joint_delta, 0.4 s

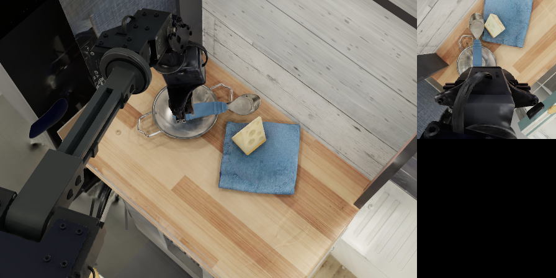R joints 24 9 12 -9 66 71, 314 113 119, 11 -11 -99, -72 -70 0, 35. Camera 96 -122 764, 28 25 -93, 66 -75 0

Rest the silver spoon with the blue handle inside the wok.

done
